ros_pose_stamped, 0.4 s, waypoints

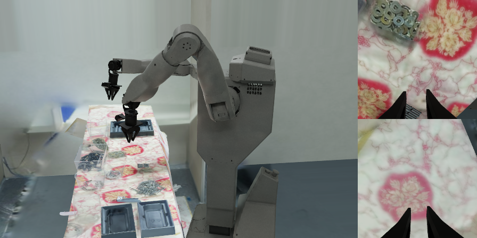R 752 -253 127, 11 19 -97, 98 -15 9, 18. L 434 300 99, 9 -11 -99, -55 -84 4, 23. Base. Head 22 56. Camera -176 2013 866, 20 -92 -34, -98 -21 0
right_pose: {position: {x: 0.7517, y: -0.2533, z: 0.1275}, orientation: {x: -0.752, y: -0.650, z: -0.106, w: 0.035}}
right_gripper: {position: 0.0182}
left_pose: {position: {x: 0.4341, y: 0.2999, z: 0.0994}, orientation: {x: 0.956, y: -0.284, z: 0.056, w: 0.039}}
left_gripper: {position: 0.0230}
base: {forward: 0.0000, left: 0.0000, turn_left: 0.000}
head: {pan: 0.380, tilt: 0.983}

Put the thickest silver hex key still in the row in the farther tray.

right_pose: {position: {x: 0.7517, y: -0.2533, z: 0.1275}, orientation: {x: -0.752, y: -0.650, z: -0.105, w: 0.035}}
right_gripper: {position: 0.0179}
left_pose: {position: {x: 0.3876, y: 0.4486, z: 0.0907}, orientation: {x: 0.987, y: -0.140, z: 0.037, w: 0.069}}
left_gripper: {position: 0.0244}
